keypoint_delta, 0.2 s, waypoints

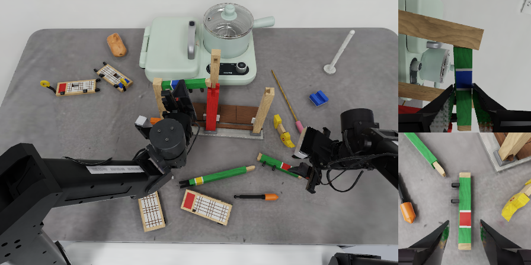R 247 649 270, -45 86 22, 44 0 90, 39. L -39 498 400, 7 -1 100, -22 -98 1, 20. Camera 702, 0 87 49, 100 0 0

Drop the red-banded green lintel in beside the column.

R500500500498500496502500504 L501501501505509499498484501
